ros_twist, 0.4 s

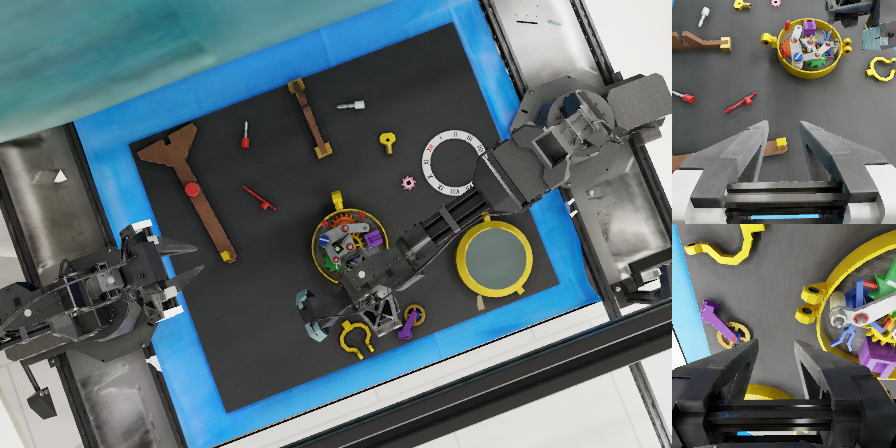R -162 -15 78, -17 -16 -97, 98 9 -18, 27. L 2 248 246, 0 -77 -63, -100 -1 1, 25. Camera -108 43 1361, 7 -2 -100, -35 -94 0

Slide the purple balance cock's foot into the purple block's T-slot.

right_twist: {linear: {x: -0.097, y: -0.064, z: -0.033}, angular: {x: 0.10, y: 0.29, z: 1.07}}
right_gripper: {position: 0.026}
left_twist: {linear: {x: 0.000, y: 0.000, z: 0.000}, angular: {x: 0.00, y: 0.00, z: 0.00}}
left_gripper: {position: 0.025}
